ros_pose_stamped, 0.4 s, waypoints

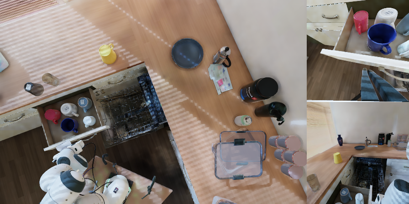R 109 436 -129, 7 33 -94, 80 -58 -14, 0. Camera 450 -66 1333, 12 5 -99, 38 -92 0
pose: {position: {x: 0.1090, y: 0.4359, z: -0.1288}, orientation: {x: -0.882, y: -0.439, z: -0.107, w: 0.134}}
gripper: {position: 0.0000}

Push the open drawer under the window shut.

pose: {position: {x: 0.1200, y: 0.4483, z: -0.1267}, orientation: {x: -0.885, y: -0.430, z: -0.110, w: 0.141}}
